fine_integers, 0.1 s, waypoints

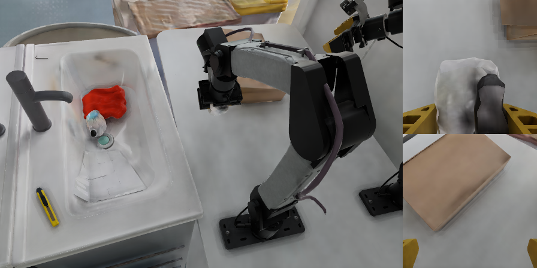R 417 -125 214, 55 51 -66, 67 -74 -2, 94. L 330 229 94, 34 -12 -93, -7 -99 11, 50. Camera -169 448 670, 56 -21 -80, -23 -97 9
41700,-12491,21368,-24419,-9291,-10927,9369,32977,22934,9373,29762,-800,5300,5021

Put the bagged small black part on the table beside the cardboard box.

41694,-12484,21349,-24366,-9301,-10952,9400,32405,19427,9702,29981,-106,5528,4508
